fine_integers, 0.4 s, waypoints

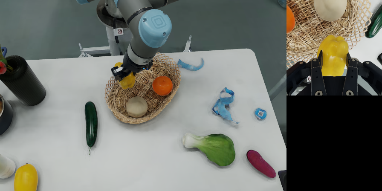R 395 224 128, -2 -32 -95, 81 -56 17, 48. Camera 793 462 858, -43 -19 -88, -41 91 1
39550,22410,12778,25410,12942,-2373,4771

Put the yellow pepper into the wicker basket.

35309,24868,11719,25431,12950,-2350,1098
